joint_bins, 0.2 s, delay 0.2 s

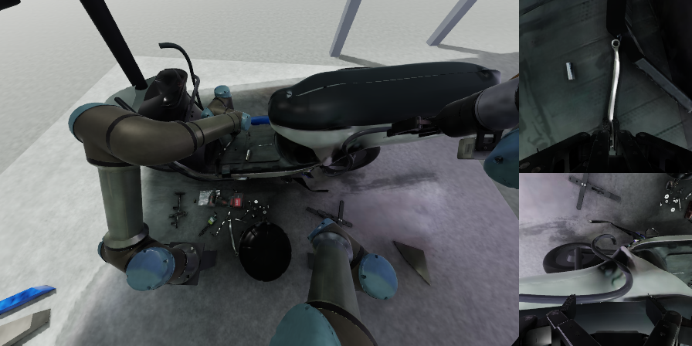R joints 46 -127 110 -96 -72 -41, 374 -409 790, 48 -1 -88, -1 100 -2, 88. L joints 68 -48 78 -121 -91 1, 716 198 379, -1 0 -100, 38 92 0, 6. Camera 65 1 1120, 46 2 -89, 3 -100 -1

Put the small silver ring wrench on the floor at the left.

128 128 128 128 128 128 255 123 107 155 123 129 123 1
